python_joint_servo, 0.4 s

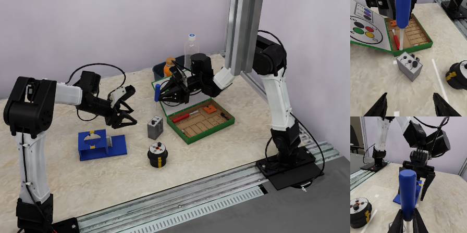R joints 27 113 55 50 -72 -16, 309 -62 161, -16 99 -4, 98 17 14, 15. L joints -33 110 71 -15 48 46, 307 46 108, -8 -84 -54, -100 10 0, 60. Camera -643 245 909, 72 -27 -64, -36 -93 -1
right.servo_j([0.472, 1.974, 0.953, 0.880, -1.263, -0.285])
right.gripper.move(0.015)
left.servo_j([-0.576, 1.920, 1.243, -0.260, 0.839, 0.795])
left.gripper.move(0.060)

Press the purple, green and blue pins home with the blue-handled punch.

right.servo_j([0.466, 1.940, 0.969, 0.684, -1.250, -0.412])
right.gripper.move(0.000)
